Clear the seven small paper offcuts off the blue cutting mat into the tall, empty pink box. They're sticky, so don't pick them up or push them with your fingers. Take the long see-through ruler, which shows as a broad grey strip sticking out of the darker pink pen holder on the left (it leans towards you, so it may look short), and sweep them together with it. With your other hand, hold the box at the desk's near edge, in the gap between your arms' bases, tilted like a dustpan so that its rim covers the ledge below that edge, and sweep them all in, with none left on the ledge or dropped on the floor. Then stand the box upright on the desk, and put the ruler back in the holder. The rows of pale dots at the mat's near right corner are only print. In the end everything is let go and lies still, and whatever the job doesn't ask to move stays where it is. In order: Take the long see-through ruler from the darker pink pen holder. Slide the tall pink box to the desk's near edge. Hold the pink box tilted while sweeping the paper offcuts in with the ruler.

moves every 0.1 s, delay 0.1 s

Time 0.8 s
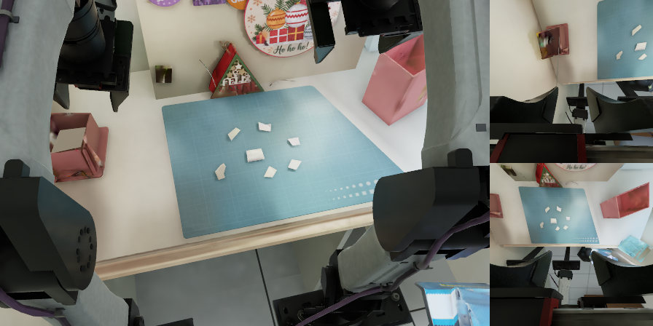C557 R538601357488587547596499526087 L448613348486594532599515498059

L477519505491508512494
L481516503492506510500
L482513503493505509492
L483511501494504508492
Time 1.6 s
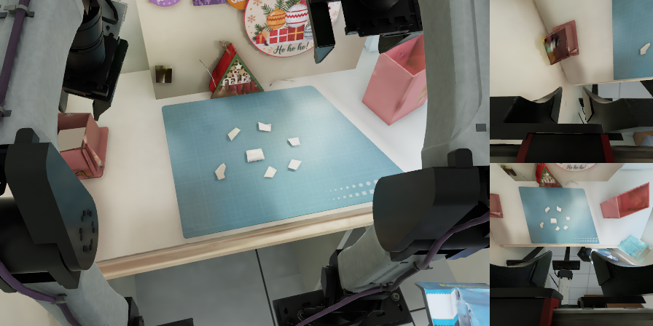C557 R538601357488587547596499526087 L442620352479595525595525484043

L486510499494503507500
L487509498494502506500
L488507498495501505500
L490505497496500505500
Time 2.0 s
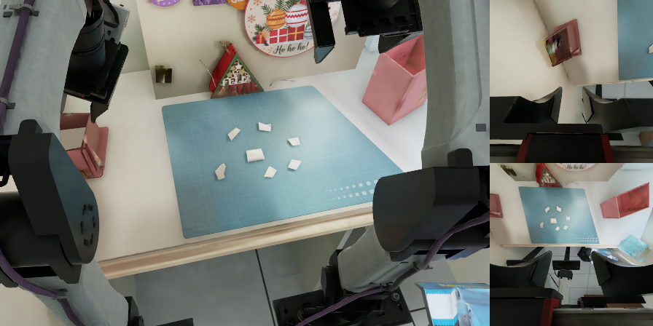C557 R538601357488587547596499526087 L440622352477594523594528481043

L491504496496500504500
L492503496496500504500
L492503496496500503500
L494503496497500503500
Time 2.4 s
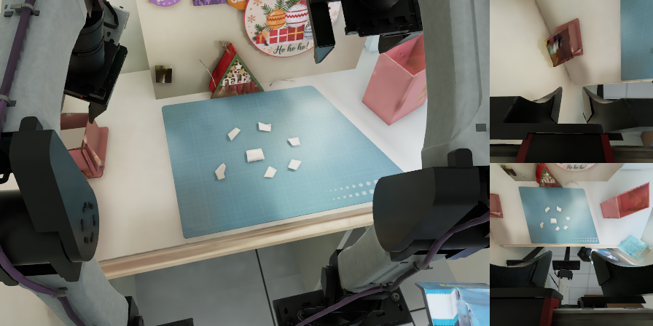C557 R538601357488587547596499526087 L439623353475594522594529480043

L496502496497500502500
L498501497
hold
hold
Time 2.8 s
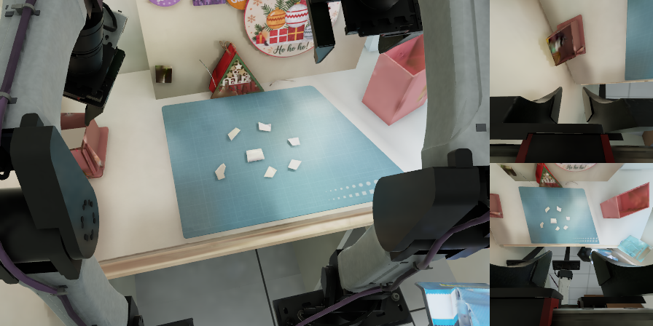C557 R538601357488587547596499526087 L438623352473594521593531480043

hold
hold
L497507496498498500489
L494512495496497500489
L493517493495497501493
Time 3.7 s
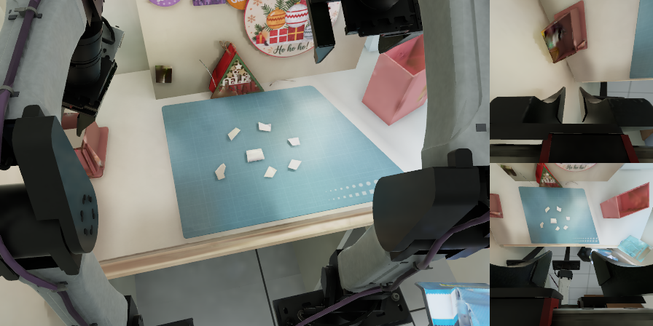C557 R538601357488587547596499526087 L436628349472595513593531479025

L495510499499497501500
L495510500
L496510500499497501500
L496508500
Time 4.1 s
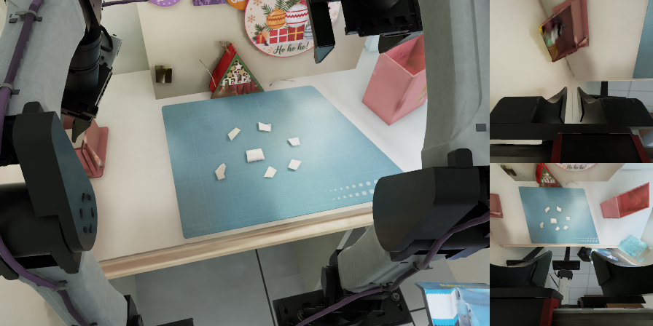C557 R538601357488587547596499526087 L434631348471595510593531480021

L498506502
L499504502
L499502502
L500502502
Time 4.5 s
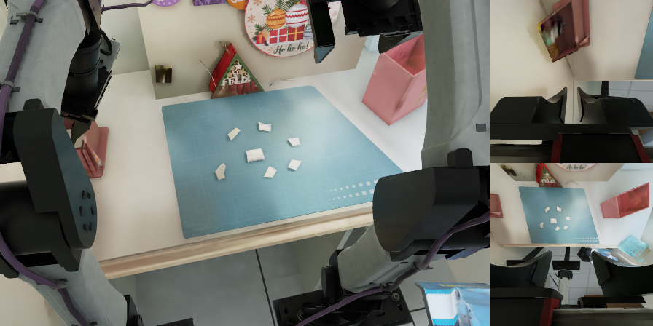C557 R538601357488587547596499526087 L433632348470595508593531480021

L500502502
L500502502
hold
hold
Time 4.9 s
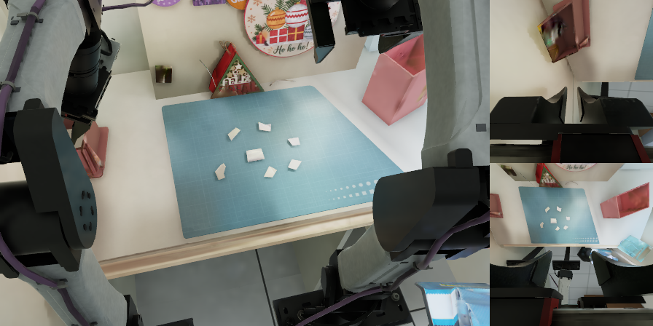C557 R538601357488587547596499526087 L433632348470595509593531481021

hold
hold
hold
hold
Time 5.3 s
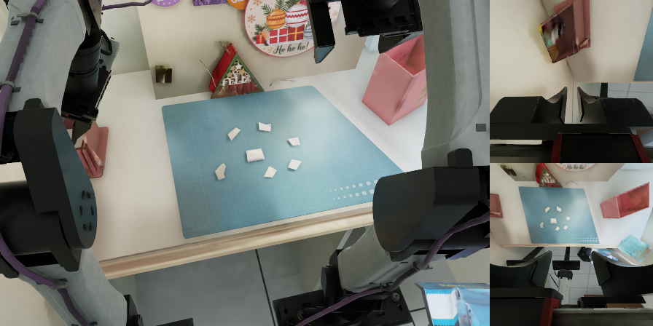C557 R538601357488587547596499526087 L433632348470595509593531482021

L500500499500500500478
L500500500500500500478
L500500500500500500490
hold
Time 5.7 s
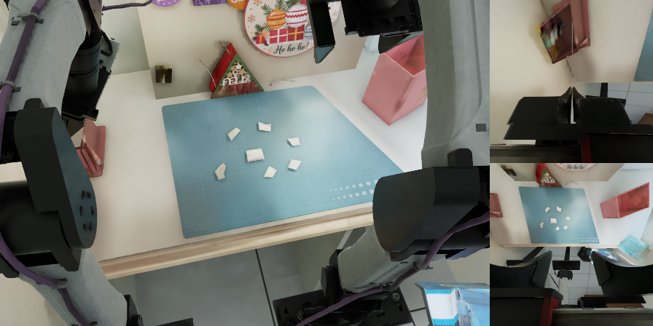C557 R538601357488587547596499526087 L433632348470595509593531482001

hold
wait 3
L500489490502501499499
L500477480504502499499
L501476479505502499499
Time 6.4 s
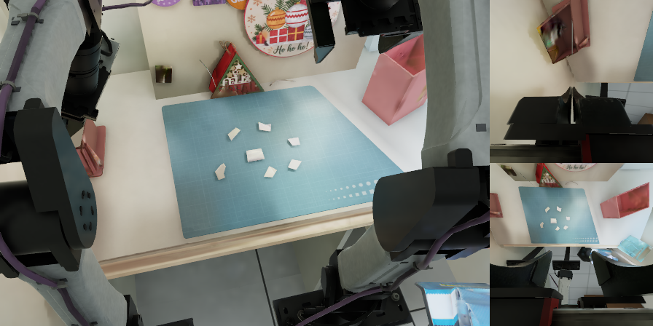C557 R538601357488587547596499526087 L433632348470595509593532482001

L503468474509504498499
L506466470512507498499
L510468467516509496499
L513470469520511495499
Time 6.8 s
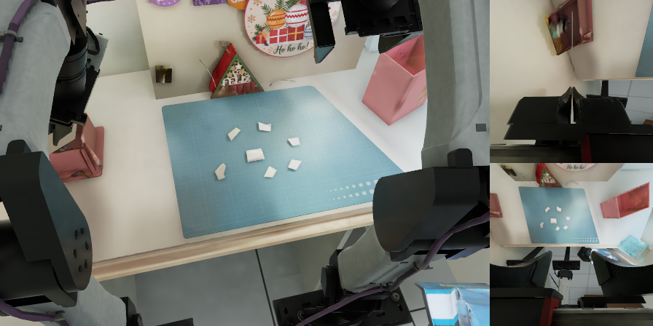C557 R538601357488587547596499526087 L432625341469593518593533485001

L522479481522511494499
L529486494524511493499
R510505507502498501494 L538497510523509492499
R521510514504496502494 L544503520522507491499
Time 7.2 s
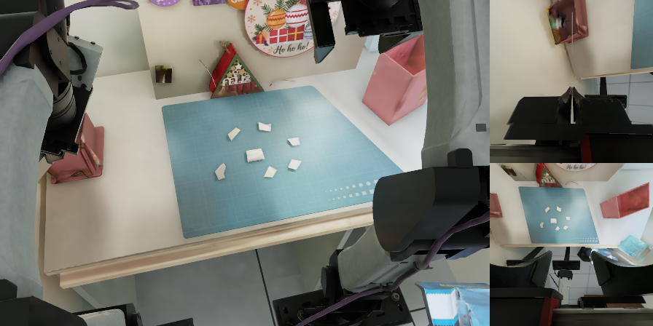C557 R539601357488587547596499526086 L436620331474590535593533486001

R525513518505495502500 L543503525520505491499
R523511520507492503494 L542502527520502490499
R519508522509489503494 L543501528521500489499
R520509524509489503500 L545501528522499489499
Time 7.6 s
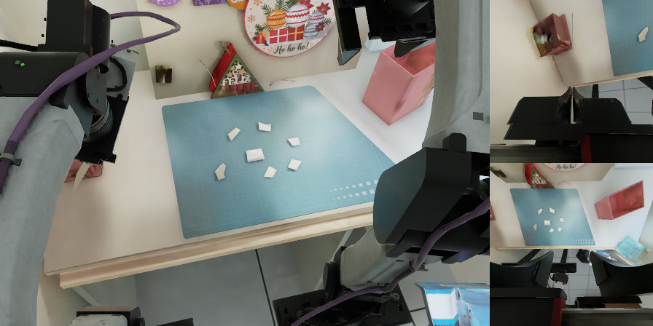C557 R548606361487587548597500525078 L449625334482587547595528483001

R512506519508490503500 L533496522519498491499
R512508521507490503494 L531494523519497492499
R514510522507489503493 L533494524519496492499
R520513524507490504500 L541498525520498491499
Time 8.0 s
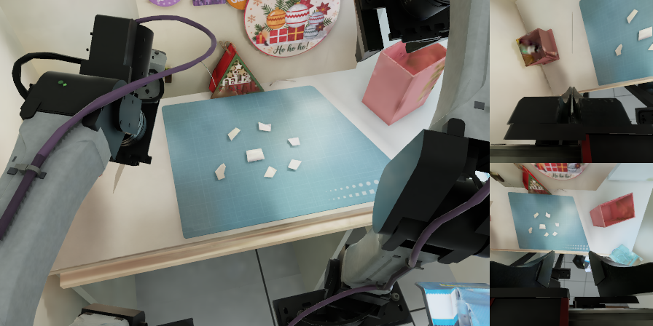C557 R554609366483583553595500530072 L459630338488583555596523486001

R514511519506491503500 L531494521517498492499
R513510519507491503494 L530493521517497492499
R515509520508490503494 L534493523517498493499
R521511522508490504500 L544498522517500492499
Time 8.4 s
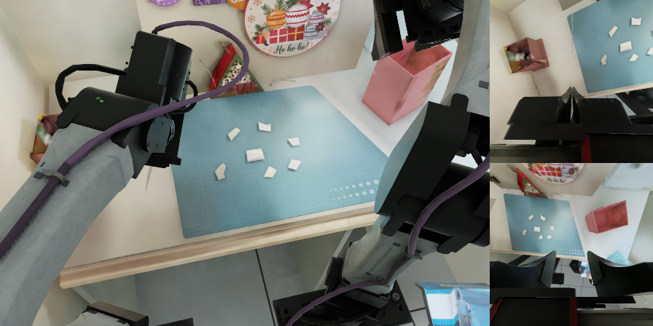C557 R561612371479581555594501535066 L469633341492578562598519489001

R515511518506491503500 L533497519513500493499
R513511519506491503494 L532498519513499494499
R514509520508490503494 L536497520513499494499
R520511522508490504500 L545501519513501494499
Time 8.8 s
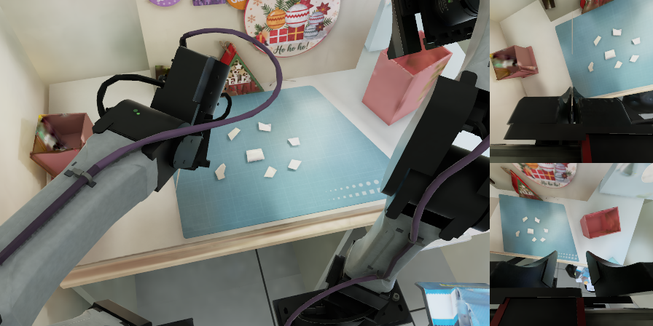C557 R568616376475578557592501539061 L479636344496574568598516488001

R516509518507492504500 L535498516511501494499
R515506519508492503494 L534497517512500493499
R515502521510491503494 L537496518513500493499
R521503524511491503500 L546500518513501493499
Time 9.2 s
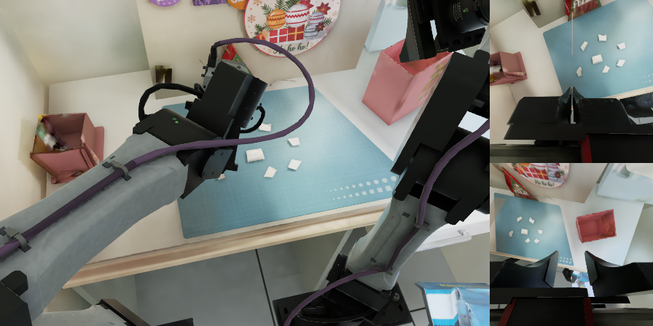C557 R575622380470576558590503543056 L489640346499570571598515486001

R517502521509492503500 L537498515511501493499
R516502520509492503493 L535497515511500492499
R516501521510491503493 L538496517512500492499
R521502523511491503500 L547500517512502492499
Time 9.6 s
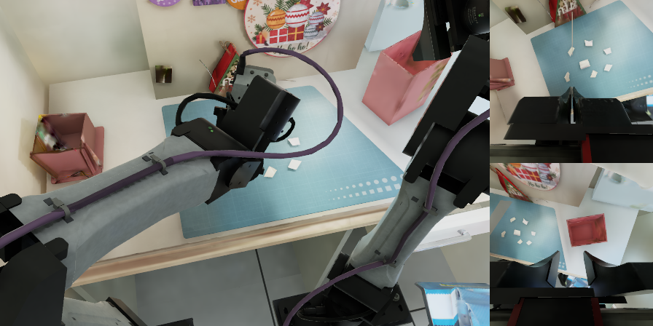C557 R582625385466572560588502547050 L500644349503567575598513485001

R516502518509492503500 L539497514510502493499
R515504518508492503494 L539494515511501492499
R515502519509491503494 L542491517513501491499
R520504522509491504500 L551494518513502491499
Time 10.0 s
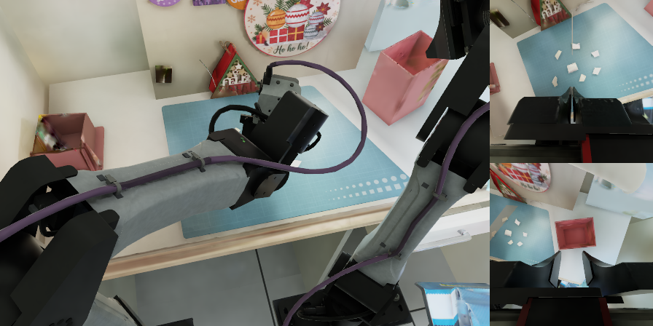C557 R589628390463569562586500551044 L510650350506564577598512482001

R513505514507493505500 L542490517512502491499
R514509513506493506494 L543487520512501490499
R515509514506491507494 L546485523514501488499
R517507517507491506500 L548487521513501489499
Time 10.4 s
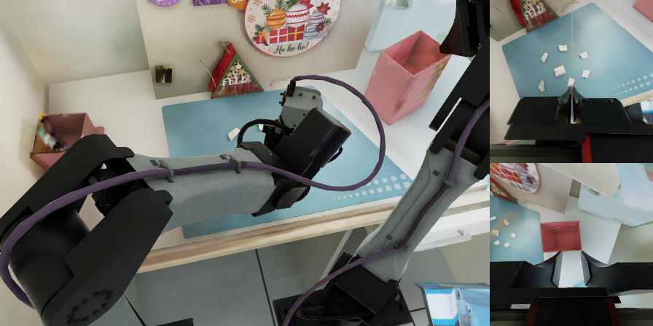C557 R597631397460564565583497555039 L519656352509561579597512480001

R508507508504493507500 L543493519511502490499
R495505498501495507500 L535493520510501490499
R489497496501496506500 L531492520510500490499
R490494497502496505500 L526487517510500491499
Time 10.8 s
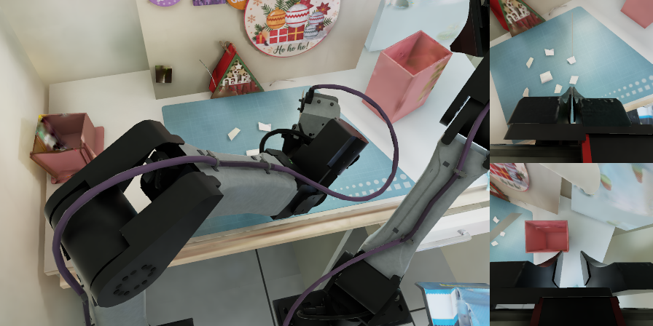C557 R603634401457562566581495558037 L526661354511558581597510479001

R490495497502497505500 L524486516509500491499
R490495497501497505500 L522485515509500491499
R492496498501498505500 L521488514508501492499
R495496498500499503500 L519489513507501493499
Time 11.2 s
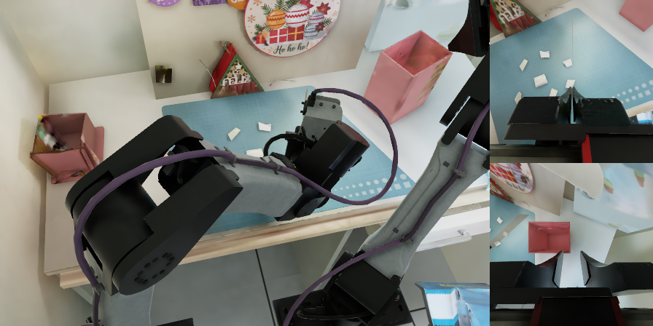C557 R601634400454560565580496560037 L529664356512556582597509479001

R498497499 L517489512506501494499
L516491512506501495499
L515493511505501495499
R502502500 L514493510505501496499
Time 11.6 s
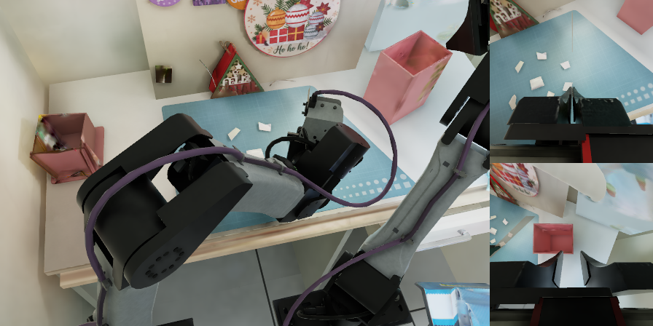C557 R600632400452559565580498560037 L530666358513554583598507480001

R502502501 L513491508504501496499
R502501501 L513490507504502496499
R502502501 L512490506503502497499
R501503500 L512490506503502497499
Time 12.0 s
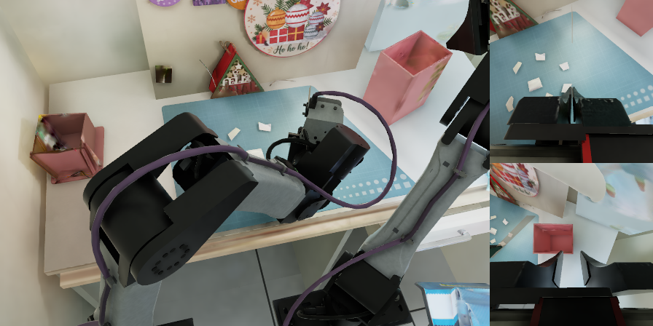C557 R600632400452559565580497560037 L531666358513553584598507480001

R501504500 L513489506503502497499
R501504500 L511490506503502497499
R501504500 L509490505503501497499
R501503500 L506492503502501498499
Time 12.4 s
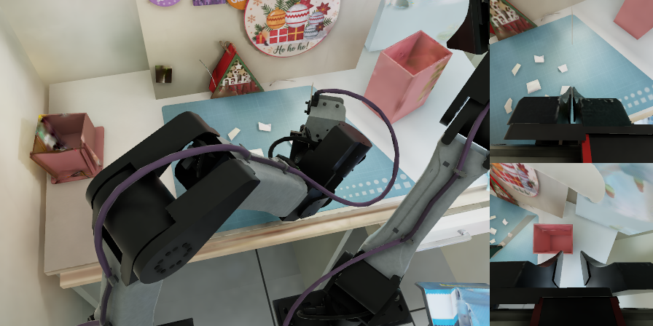C557 R600632400452559566580497560037 L532665359514552584598505480001

R501503500 L504495502
R501503500 L503497501
R501502500 L502498500
hold
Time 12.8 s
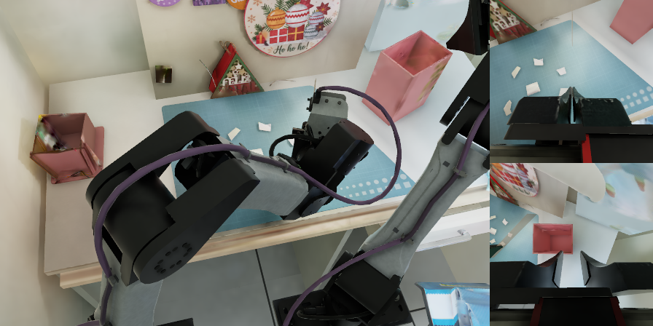C557 R600632400452559565580498560037 L533664360515551585598505480001

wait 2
L501507499498501499499
L501515499496502498499
L497522496494503499499
L493528492492503501499
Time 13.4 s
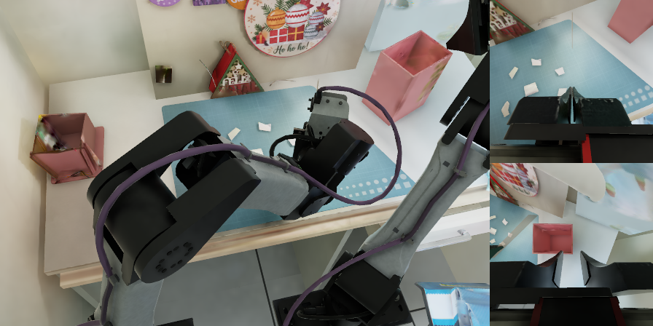C557 R600632400452559565580498560037 L534665360517551584597503478001

L486528489492501504499
L480528487491499506499
L474529484491497507499
L468529482490495508499
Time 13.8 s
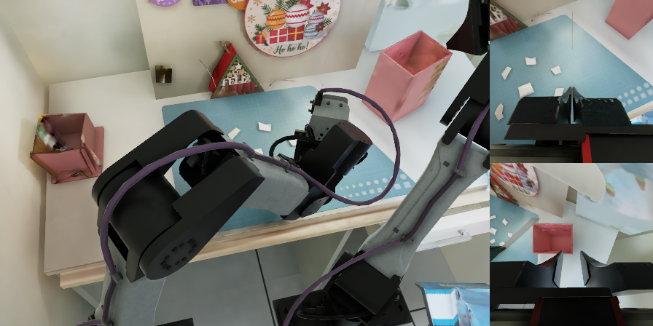C557 R600632400452559565580498560037 L535666360520553583597502476001

L463529479490492508499
L457528476490489508499
L452528474490487509499
L450527473490486510499
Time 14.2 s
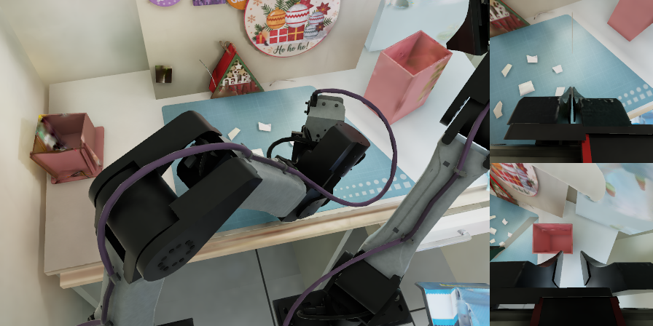C557 R600633400452559565580498560037 L533666359518552583598499479001

L449525472490485511499
L448525471490485511499
L446524471490485512499
L445523471490486512499
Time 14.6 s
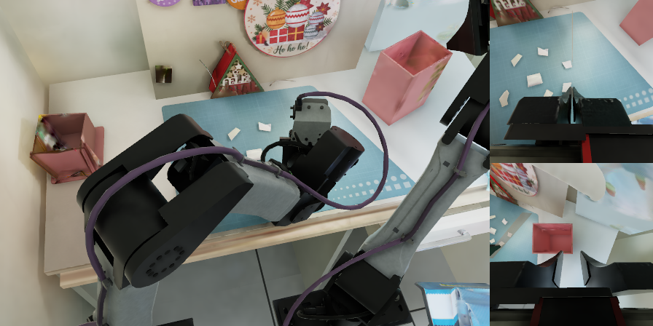C557 R600633400452559565580498560037 L528666357511552585599496490001

L445523471490487512499
L445523471490487512499
L444522472490488512499
L443522473490488512499
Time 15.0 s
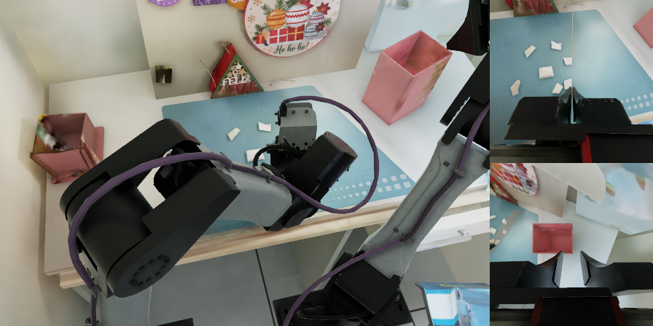C557 R600633400452559565580498560037 L522666354504553585600496498001

R497504503502500501500 L441521473490488512499
R495507507503500502500 L441521474490488512499
R493509509504500503495 L440520474490489512499
R491501513507499502495 L440520473491490512499
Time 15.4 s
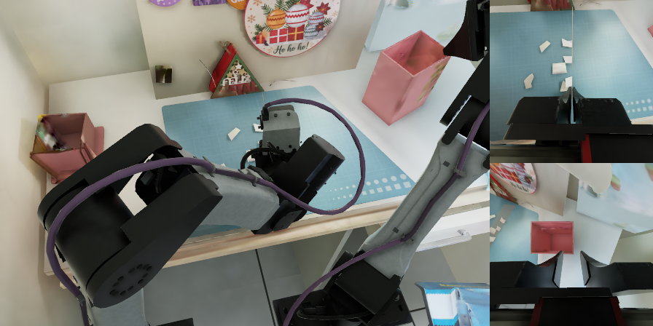C557 R600637400451559564580501560036 L515666352498554584600496506001

R490497516509499502495 L440520473491491512499
R490499515509499502500 L442520473491492511499
R488502515508499502500 L443519474491493511499
R486504516507499501500 L445519473491493510499
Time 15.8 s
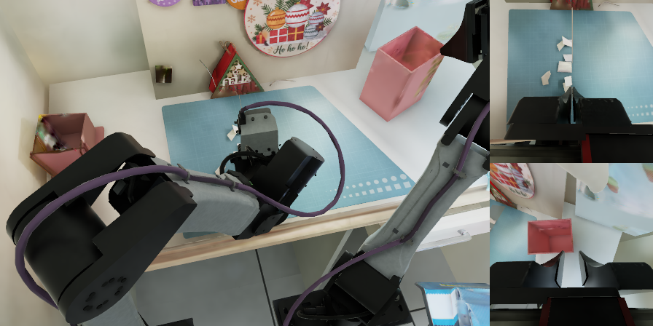C557 R600640402450554568581501559031 L506666351492554584599496512001

R487494515508498501500 L455519475490495510499
R487487517510498500495 L461517477491496509499
R486485517510498501495 L465515479492497509499
R486486513509498502500 L467515479492497509499
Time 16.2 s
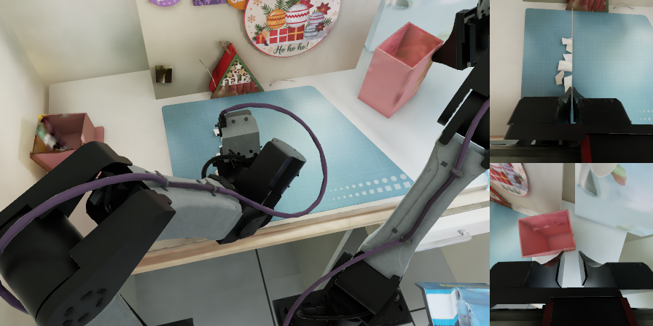C557 R599646405450553568581501558028 L499666349488554583599497517001

R486482512509497501500 L473513482493498508499
R486480511509497501500 L479511485494498507499
R486481510509497501500 L481510486495498506499
R485482509508497502500 L483508488496498506499
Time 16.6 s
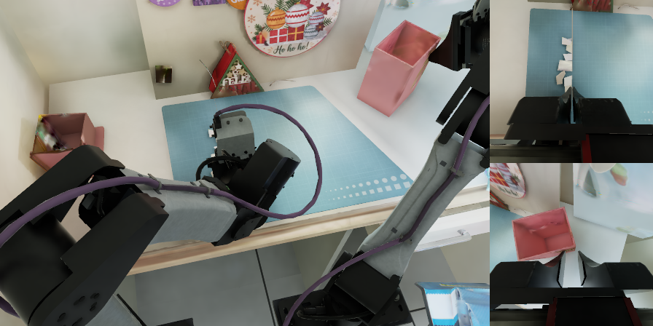C557 R598647407450551570582501558027 L497666349487554583598497517001

R485481509508497501500 L485506489497498505499
R485479510509497501500 L486504491498497504499
R485479508508496501500 L486504491498497504499
R486477507508496501500 L486504491498497504499
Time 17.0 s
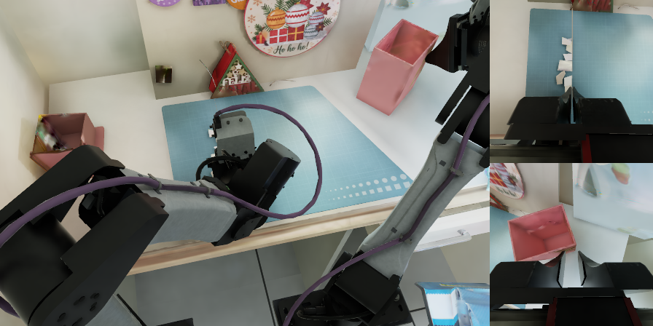C557 R597649408450550571582501557027 L497666349487554583598497517001

R487475506508496500500 L486504491498497504499
R487475506508497500500 L486504492498497504499
R487476506507497500500 L485504492498497504499
R487476505507497500500 L485504492498497504499
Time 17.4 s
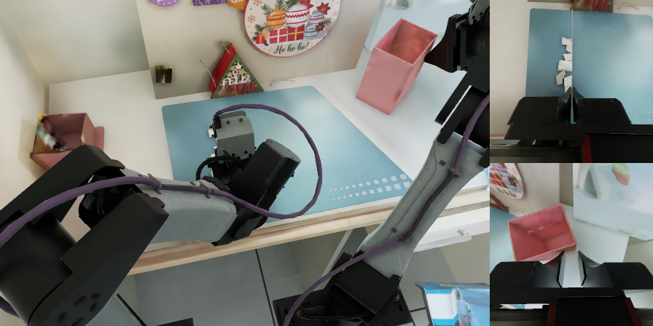C557 R597649408450549571582501558027 L497666349487554583598497517001

R489476505506497500500 L486504491498497504499
R492479503505498500500 L487504492498498504499
R497487501503499500500 L490504493498498504499
R500496500 L494504495499499503499
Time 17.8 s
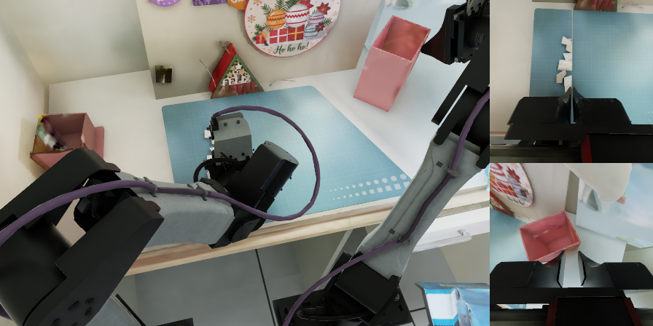C557 R594644410447545572580498560027 L495666348485554583598499518001

R502502500 L496504497
R502503500 L498504497
R502504500 L498504498
R502503500 L499504498
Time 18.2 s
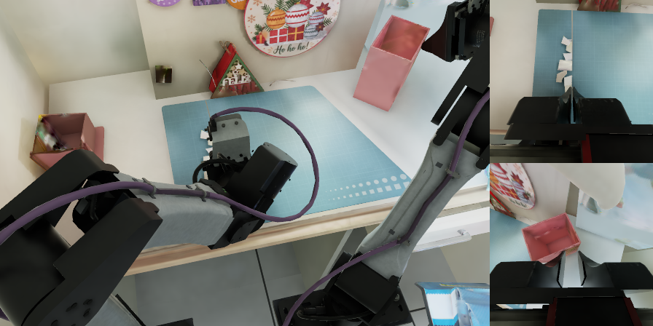C557 R593642410447545572580497560027 L494666347483554583598501520001

R502503500 L499504498
R502503500 L500504498
R502503500 L500504498
R502503500 L500503498
R502503500 L499503498
R502503500 L499504498
R501503500 L499503498
R501503500 L500503498
R501503500 L500503498
R501503500 L500503498
R501503500 L499503498
R500503500 L500503499
R500503500 L500503499
R504502498499508502500 L500503499
R508500496500516504500 L500503499
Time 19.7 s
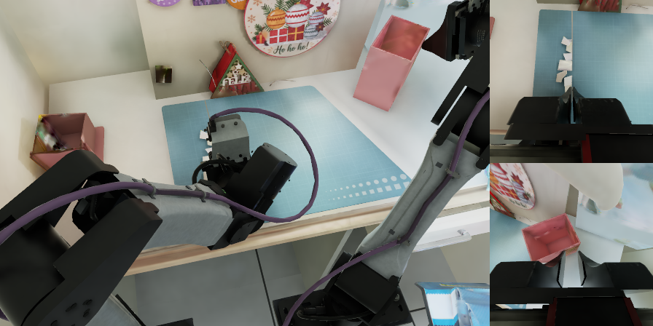C557 R594642410447544573580497560027 L494666347483553583598501520001

R511498494500522505500 L500503499
R515484496503526502500 L500503498
R519469501507528499500 L500503498
R518466501508529498500 L500503498
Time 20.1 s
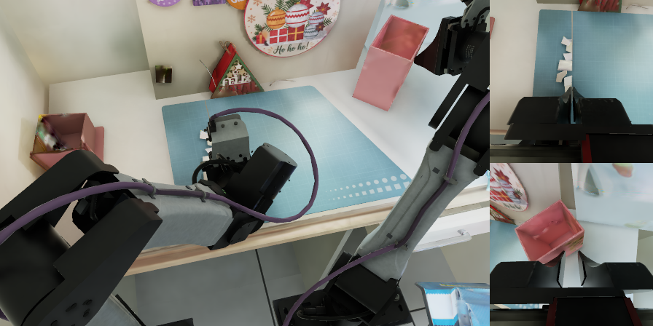C557 R592649406456546577589510545027 L494666347483553583598501520001

R516469501507530499500 L500503499
R513473500506530500500 L501503499
R511476500506531501500 L501503499
R508475500506531501500 L501503498
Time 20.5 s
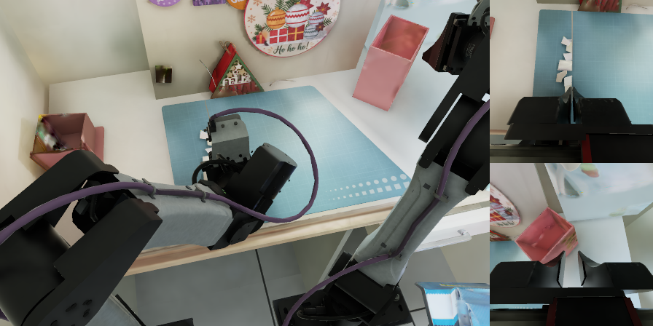C557 R595646404477545586597512519027 L494666347483553583598501520001

R506474500507531500500 L500503499
R507472499507531500500 L500503499
R509472498507532500500 L500503499
R511473496507532500500 L501503499
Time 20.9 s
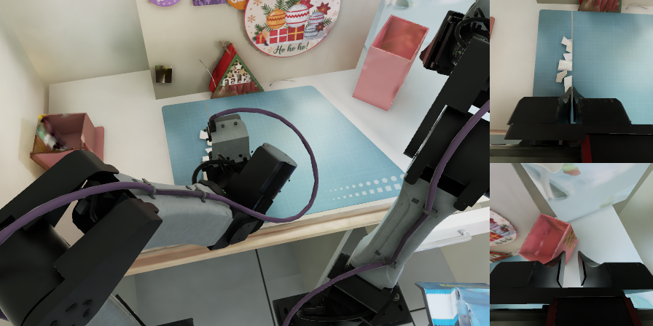C557 R593645402498546589598517494027 L494666347483553583598501520001

R510474495507532500500 L500503499
R510476493507532500500 L500503499
R507476495507529500500 L500503499
R504476497507525499500 L501503498
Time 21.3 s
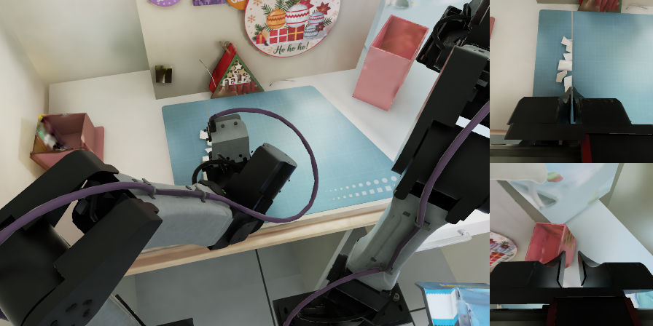C557 R592643401518547586593520469027 L494666347483553583598501520001

R499477501507519498500 L501503498
R494479503507514497500 L501503499
R493483504506509495500 L500503499
R494486504505507494500 L500502499
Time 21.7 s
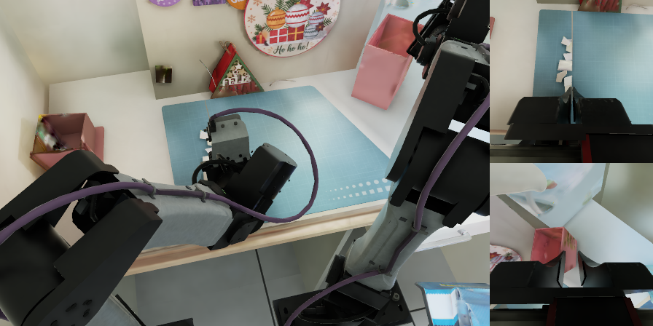C557 R589641403529547583588521457027 L494666347483553583598501520001

R499490503504506492500 L500503499
R503493503504505491500 L500502499
R505496503503505491500 L501502499
R506496502503504492500 L501502499
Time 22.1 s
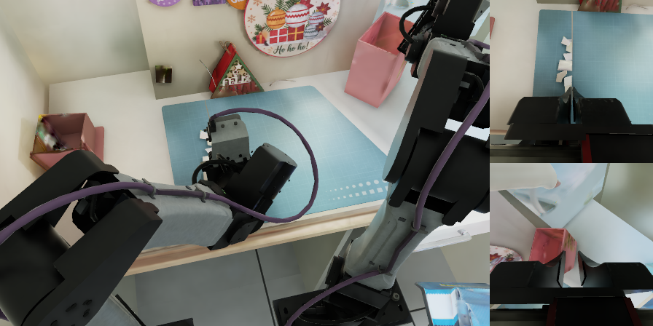C557 R586641404533547582587518455027 L494666347483553583598501520001

R506499503503503491500 L501502499
R505502503502503491500 L501502499
R505505504501502490500 L501502499
R504506504501502490500 L500502499
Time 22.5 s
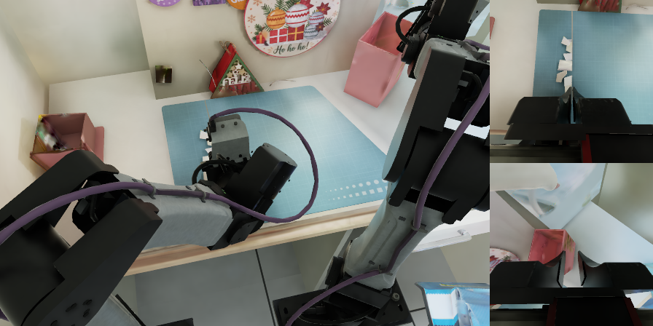C557 R587642404535546581587516454027 L494666347483553583598501520001

R504503503501502492500 L500502500
R505500501502502493500 L500502500
R505498501503502493500 L501502499
R505497501503502494500 L501502499
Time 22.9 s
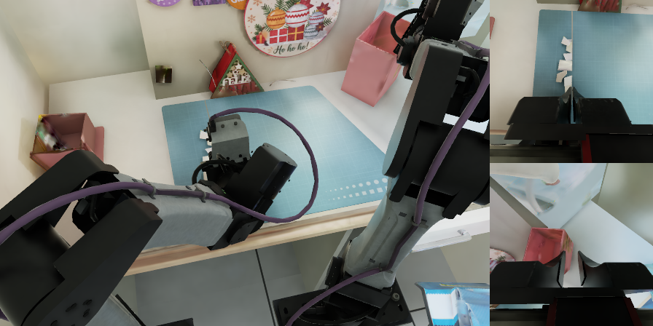C557 R587644405536546581588513454026 L494666347483553583598501520001

R505497500503502494500 L501502499
R505498500502503494500
R504497500502502495500
R504495501502502496500
